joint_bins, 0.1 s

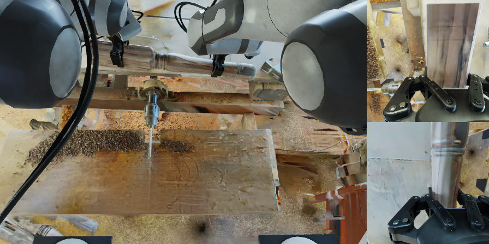R joints 22 39 -6 -108 15 148 -81, 605 -105 98, 0 7 -100, -100 8 1, 52. L joints -20 37 12 -106 -5 141 88, 634 211 123, 0 8 -100, 100 -9 -1, 68. Camera 77 12 840, 40 -1 -92, 0 -100 1

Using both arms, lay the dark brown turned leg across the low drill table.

130 125 126 128 126 123 131 34 129 125 127 128 127 124 129 78
